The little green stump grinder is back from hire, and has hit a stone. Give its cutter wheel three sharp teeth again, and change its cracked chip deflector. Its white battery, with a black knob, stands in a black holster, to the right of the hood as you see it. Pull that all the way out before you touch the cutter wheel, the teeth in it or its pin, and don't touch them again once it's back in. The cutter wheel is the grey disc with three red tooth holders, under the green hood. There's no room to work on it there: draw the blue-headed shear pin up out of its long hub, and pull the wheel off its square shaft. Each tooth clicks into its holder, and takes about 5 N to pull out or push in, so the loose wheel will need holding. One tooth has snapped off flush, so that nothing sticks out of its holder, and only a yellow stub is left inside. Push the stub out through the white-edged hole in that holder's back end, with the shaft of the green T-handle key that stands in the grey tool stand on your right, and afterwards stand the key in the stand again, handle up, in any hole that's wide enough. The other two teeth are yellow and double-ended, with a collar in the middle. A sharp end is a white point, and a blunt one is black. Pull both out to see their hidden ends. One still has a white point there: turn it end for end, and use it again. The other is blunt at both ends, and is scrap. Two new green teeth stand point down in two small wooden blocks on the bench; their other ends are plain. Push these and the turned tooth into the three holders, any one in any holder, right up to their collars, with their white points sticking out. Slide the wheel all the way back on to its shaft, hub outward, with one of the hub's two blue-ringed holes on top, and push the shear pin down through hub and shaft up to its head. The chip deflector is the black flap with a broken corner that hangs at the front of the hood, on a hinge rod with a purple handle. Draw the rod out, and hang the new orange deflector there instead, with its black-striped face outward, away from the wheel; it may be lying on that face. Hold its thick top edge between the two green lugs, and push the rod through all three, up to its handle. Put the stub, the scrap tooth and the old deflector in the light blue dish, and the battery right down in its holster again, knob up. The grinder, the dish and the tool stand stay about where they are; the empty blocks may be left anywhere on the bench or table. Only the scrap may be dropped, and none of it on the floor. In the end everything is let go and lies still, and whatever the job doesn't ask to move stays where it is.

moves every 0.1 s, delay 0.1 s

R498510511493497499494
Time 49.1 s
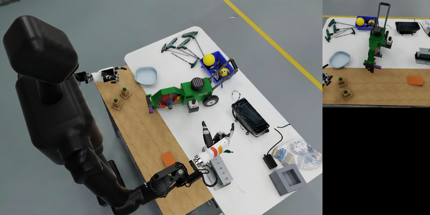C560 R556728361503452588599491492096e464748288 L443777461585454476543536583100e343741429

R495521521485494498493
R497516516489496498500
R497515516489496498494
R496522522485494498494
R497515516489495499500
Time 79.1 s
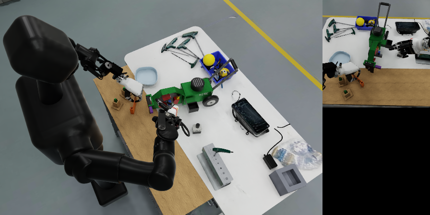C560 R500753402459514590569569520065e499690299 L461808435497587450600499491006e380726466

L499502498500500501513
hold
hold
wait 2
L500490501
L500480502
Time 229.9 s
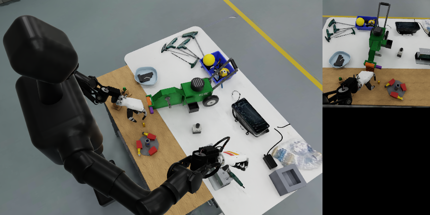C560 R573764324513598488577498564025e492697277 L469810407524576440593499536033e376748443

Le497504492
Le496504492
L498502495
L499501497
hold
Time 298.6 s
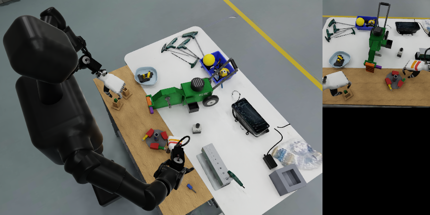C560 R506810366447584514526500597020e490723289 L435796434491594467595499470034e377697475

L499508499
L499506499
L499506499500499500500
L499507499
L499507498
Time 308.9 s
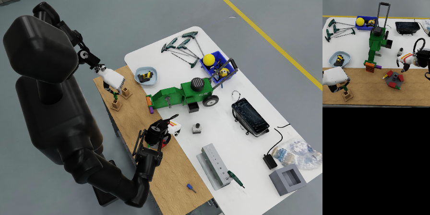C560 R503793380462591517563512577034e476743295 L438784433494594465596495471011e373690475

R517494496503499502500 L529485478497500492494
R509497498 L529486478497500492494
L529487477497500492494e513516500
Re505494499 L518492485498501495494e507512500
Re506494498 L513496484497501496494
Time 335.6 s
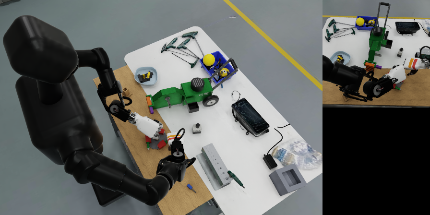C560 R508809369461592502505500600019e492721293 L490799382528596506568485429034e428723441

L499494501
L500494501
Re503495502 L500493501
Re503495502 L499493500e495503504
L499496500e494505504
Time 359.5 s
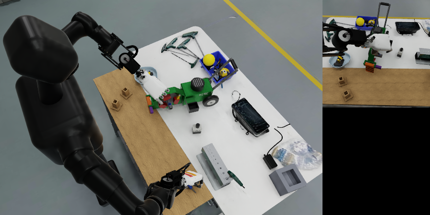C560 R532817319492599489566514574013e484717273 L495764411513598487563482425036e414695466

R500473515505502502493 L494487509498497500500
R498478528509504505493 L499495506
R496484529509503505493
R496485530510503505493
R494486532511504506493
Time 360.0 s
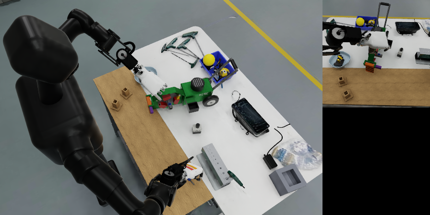C560 R530808328485599500569511572013e485712272 L493761413513598485565481427036e411693468

R495486534511504506493
R494487535511504506493
R494487536511504506493
R494487534511504506493
R494487534511504506493
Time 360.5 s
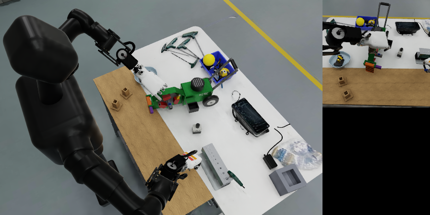C560 R526801346473594522574505567013e486715274 L493760413513598486565481427036e411693468

R493486535512504506493
R494486535512503505493
R494487535511504506493
R493487535511504507493
R495487533511504506493e498514509
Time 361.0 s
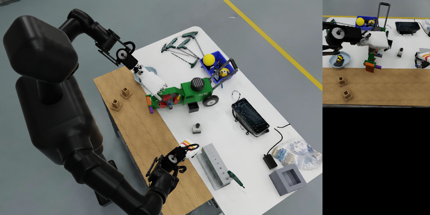C560 R522796363465583542579502562013e487719278 L493760413513598486565481427036e411693468

R495487533511504506493e497515509
R492489533511505507493
R493489533511504506493
R494489533511504506493
R494489534512505507493
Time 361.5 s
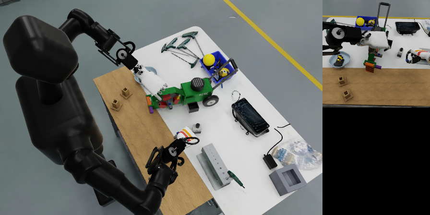C560 R519790379460571559582499557013e486725283 L493760413513598486565481427036e411693468

R493488533511505507493
R493488532511504506493
R494488533511504506493
R493489533511504507493
R493488533511505507493
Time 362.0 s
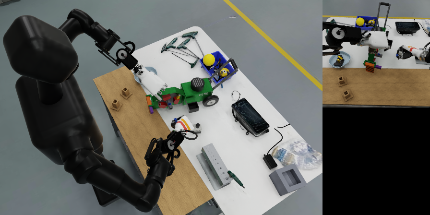C560 R516784395458553574587499550013e485732291 L493760413513598486565481427036e411693468

R493488534511505507493
R493489533511504506493
R493488532511504506493
R494489529510504506493
R495491524508503505493
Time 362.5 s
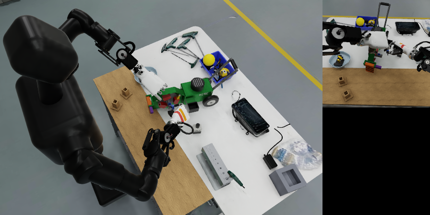C560 R512778413460531586591501542013e482738301 L493760413513598486565481427036e411693468

R496493519507503504493
R498495513505502503493
R498499510504502503493
R500501510503502502493
R499502510503501502493
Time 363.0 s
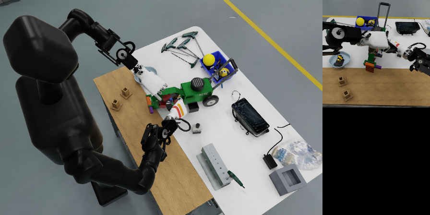C560 R510777420461522590592502539013e480741307 L493760413513598486565481427036e411693468

R499501508503501501493
R500500506503501501493
R500500506
R501503503
R501504502
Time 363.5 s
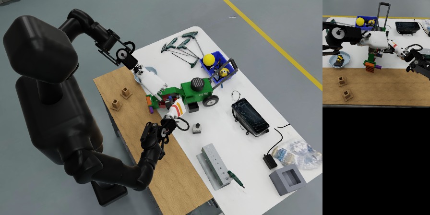C560 R510778423462518591592503538013e478743310 L493760413513598486565481427036e411693468

R501503500
hold
hold
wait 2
R501502499
R501503499500501499493
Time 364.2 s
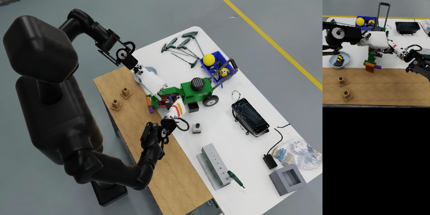C560 R510779423462517591592502538013e478743311 L493760413513598486565481427036e411693468

R500506499
R499507500
R500508500
R500508500
R499508500
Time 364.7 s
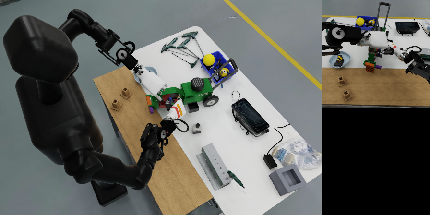C560 R510782423463518591593501537013e477744311 L493760413513598486565481427036e411693468

R499508500e503497502
R500505500e504497501
hold
hold
hold
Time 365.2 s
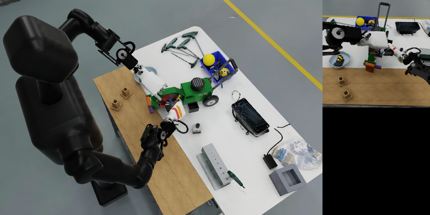C560 R510784423463518591593502537013e477743312 L493760413513598486565481427036e411693468

hold
R500502500
R500505500
R499507500
R499508500
R499508500
R499508500
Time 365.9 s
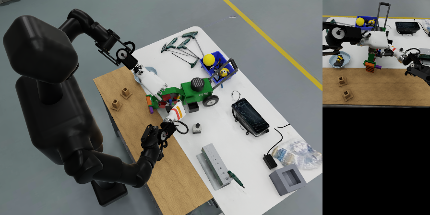C560 R510787423463518591593501537013e477744313 L493760413513598486565481427036e411693468

R499508500
R499507500
R499504500e503497502
R499502500e504497501
R499502500
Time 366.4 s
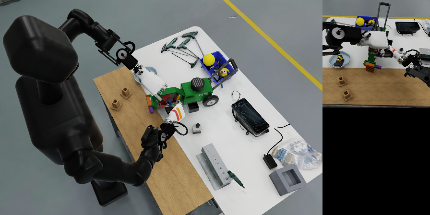C560 R510789423463517591593501537013e476744314 L493760413513598486565481427036e411693468

R500502500
R500502500
R499502500
R499502500
R500502500
R499502500
R499502499
R499502499
R500502500
R500502500
R499501501
R499499502501500500493
R499500501501500500522
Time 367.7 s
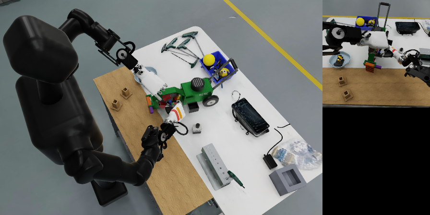C560 R510789423463517591593501538013e477743314 L493760413513598486565481427037e411693468

R499500501500500501522
R499500501500500501513
R500499501500500500505
R500498501
hold
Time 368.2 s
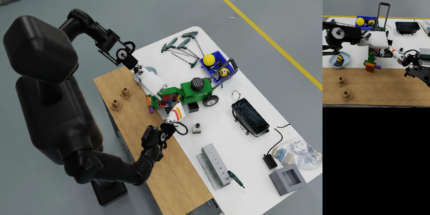C560 R510789423463517591593501538023e477743314 L493760413513598486565481427037e411693468

hold
R504494492
R507488485
R509487480
R509487479
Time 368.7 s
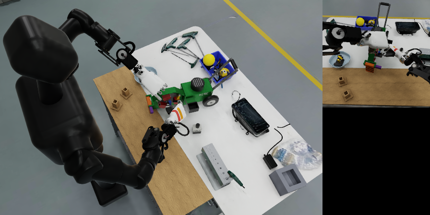C560 R512785419463517591593501538023e479742309 L493760413513598486565481427037e411693468

R517491477498502500507
R525495475496503499507
R526497477496503499505
R526495478496504498500
R527495478495504498500
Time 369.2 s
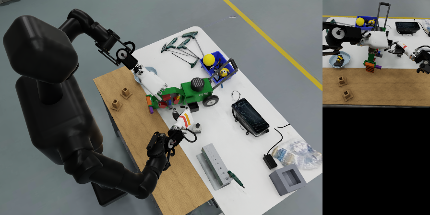C560 R521782409466522591594502534026e482738301 L493760413513598486565481427037e411693468

R527495479496503499500
R528497480495504498506
R531500479494505498506
R529500481494505498500
R531505485493506498500
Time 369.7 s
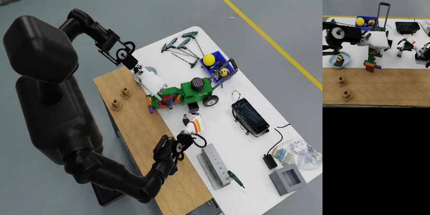C560 R534781399473531591596502528029e485734298 L493760413513598486565481427037e411693468

R531510489493507497500
R527511492493506497500
R515507496496504499500
R512506499496503499500
R512509500496504499500
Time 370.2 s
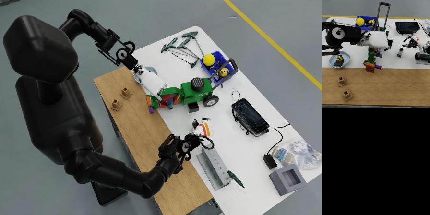C560 R547785394483541589598501518029e488732301 L493760413513598486565481427037e411693468

R512509501496504499500
R509508501497503499500
R508506501497502499500
R506505500498502499500
R506505500498502500500
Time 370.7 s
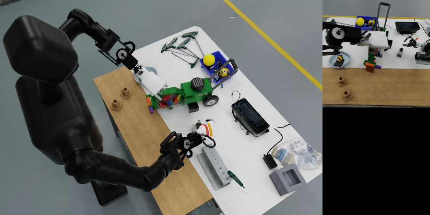C560 R552789395489547588599500512029e488732307 L493760413513598486565481427037e411693468

R506506500498502500500
R506505501498501499500
R503503501
hold
hold
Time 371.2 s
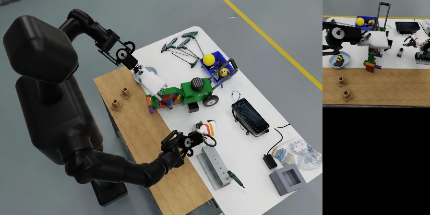C560 R554791395491549587599499511029e488732310 L493760413513598486565481427037e411693468

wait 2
R489505497
R480509495
R478512494
R487513497
R493513499
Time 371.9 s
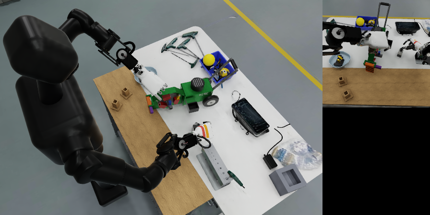C560 R548794394491549587599499511029e486734306 L493760413513598486565481427037e411693468

R495513500
R496509499
R498508500
R499508500
R499508501
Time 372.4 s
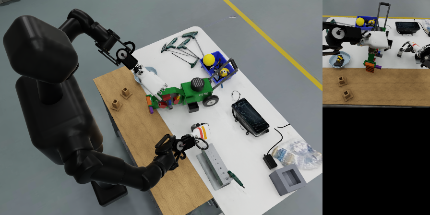C560 R546798394491549587599499511029e485736308 L493760413513598486565481427037e411693468

R499508501
R499509501
R499506500
R499503500
hold
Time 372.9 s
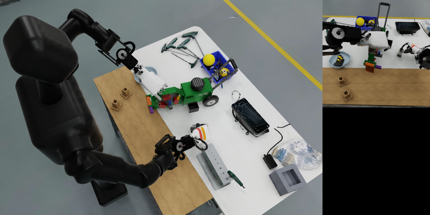C560 R546801394491549587599499511029e484737310 L493760413513598486565481427037e411693468

R500501499499500500468
R500501499499501500468
R500500499500501500488
R500500500500500500488
R500500500500500501488
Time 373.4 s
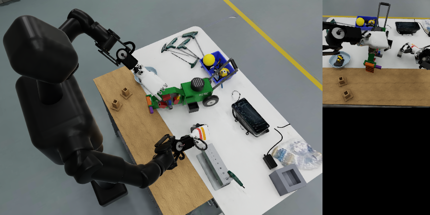C560 R546801394492550586599499510018e484737310 L493760413513598486565481427037e411693468

hold
hold
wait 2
R500489500
R500477500
R499463506501498499490
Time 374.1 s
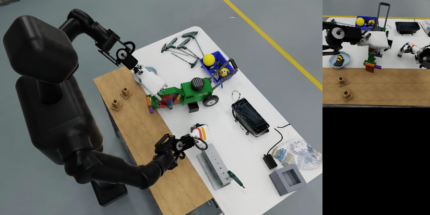C560 R546799394492550586600500510018e485736309 L493760413513598486565481427037e411693468

R498456511
R497450517501497499490
R496448520501496499490
R496447524501495499490
R495449527501495499490
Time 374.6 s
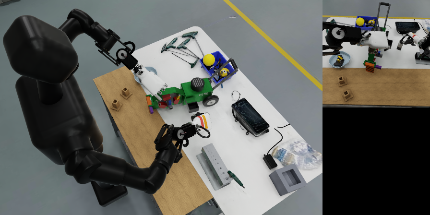C560 R544778400488550586599500514018e490729305 L493760413513598486565481427037e411693468

R494463531501495499490
R493479531502495499490
R493490527501495500490
R495493520500497500490
R496500515500498500490
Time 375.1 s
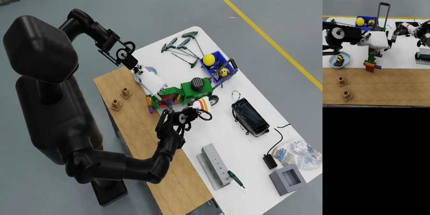C560 R542765413482549585598500521018e493723312 L493760413513598486565481427037e411693468

R496507511
R497509508500498500490
R498507507
R498507506
R498506506
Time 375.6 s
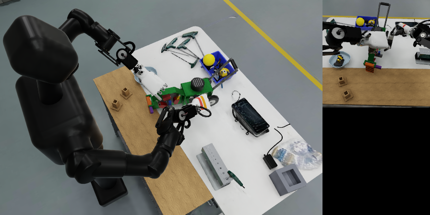C560 R541768417480549585597500523018e493724317 L493760413513598486565481427037e411693468

R498503504e502495503
R499504502e502495502
R501504501
R501503501
hold
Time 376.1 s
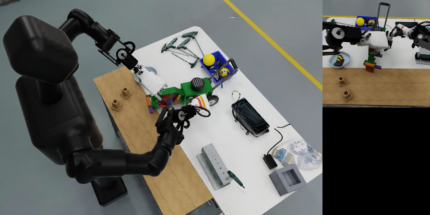C560 R540770419480549585597500524018e493723318 L493760413513598486565481427037e411693468

hold
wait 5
R500502499
R500504499
R500506499
R500507499
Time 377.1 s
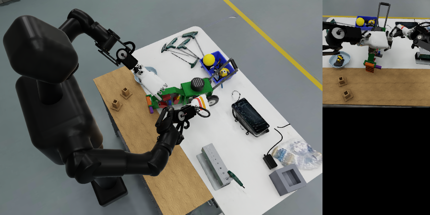C560 R540771419479549585597500524018e492724319 L493760413513598486565481427037e411693468

R500507500
R500507500
R500507500
R500507499
R499505499
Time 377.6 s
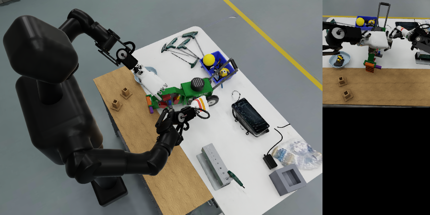C560 R540774419480549585597499524018e492725320 L493760413513598486565481427037e411693468

R499502500
hold
hold
R499506500
R499510500
R499510500
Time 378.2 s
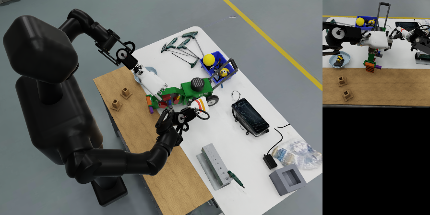C560 R540776419480549585597499524018e491726320 L493760413513598486565481427037e411693468

R499509500
R499506500
R499505500
R499506500
R499507500
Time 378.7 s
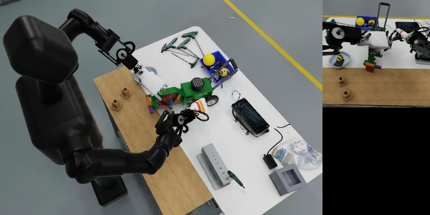C560 R540779419480549585597499524018e490727321 L493760413513598486565481427037e411693468

R499507500
R499505500
R499503500
R499503500
R499503499
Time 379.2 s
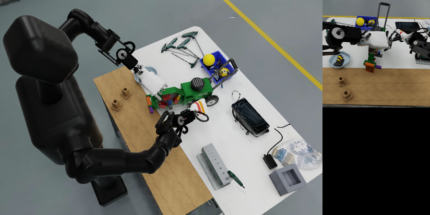C560 R540780419480549585597499524018e490728322 L493760413513598486565481427037e411693468

R499503499
R499503499
R499503499
R499503499
R499503499
R499503499
R499503499
R499503499
R499503499
R499502500500500500490
R499500502
R499500501501500500522
R499501501501500501522
R499501501500500501515
R500500500500500500505
hold
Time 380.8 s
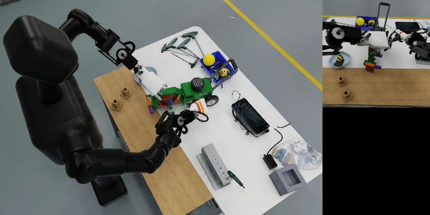C560 R540781419479548585597499524028e490728321 L493760413513598486565481427037e411693468

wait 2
R502490493
R504480485
R506475481
R505475481
R504475482
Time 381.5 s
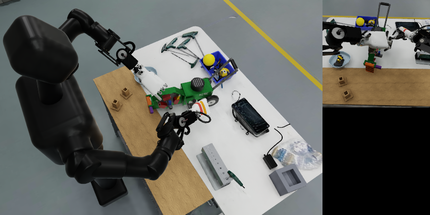C560 R542772413479548585597499524028e493724313 L493760413513598486565481427037e411693468

R505475482
R506474482
R506474482
R507482490500501499500
R508491498500502498500
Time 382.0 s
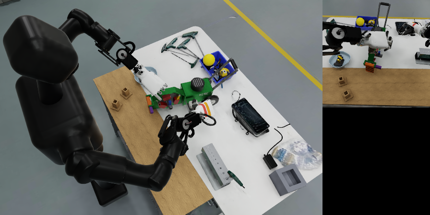C560 R544761405480548585597499524028e495719305 L493760413513598486565481427037e411693468

R507495502501501498500
R508496502501501498500
R508496502500502498500e503493504
R507496503501502498500e503493504
R506497502500501497500
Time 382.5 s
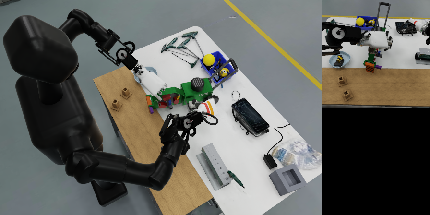C560 R547759406484548586598495521028e496718305 L493760413513598486565481427037e411693468

R504499500
hold
hold
hold
hold
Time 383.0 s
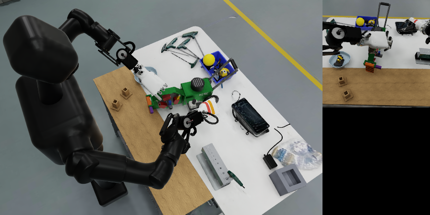C560 R548758406485548586598493521028e496717306 L493760413513598486565481427037e411693468

hold
hold
hold
hold
hold
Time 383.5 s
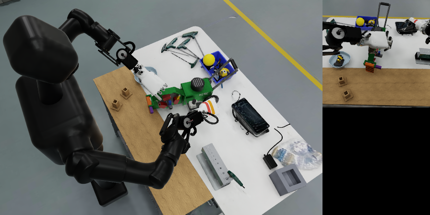C560 R548758406485548586598493520028e496717306 L493760413513598486565481427037e411693468

hold
hold
hold
hold
hold
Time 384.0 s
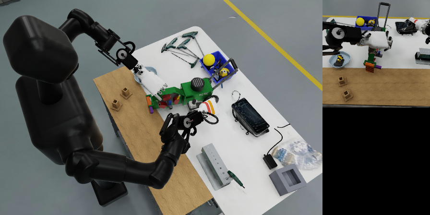C560 R548758406485548586598493520028e496717306 L493760413513598486565481427037e411693468

done
